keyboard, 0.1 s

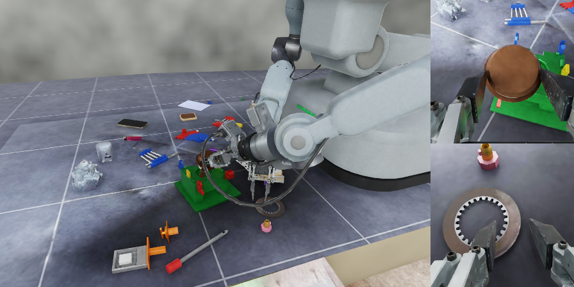R 143 567 676, -14 71 -69, -98 0 20, 37. L -15 397 642, -62 53 58, 69 0 72, 54. Camera 584, 0 48 88, 100 0 0

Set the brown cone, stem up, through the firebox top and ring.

R> f2 s2 x1 L> x42
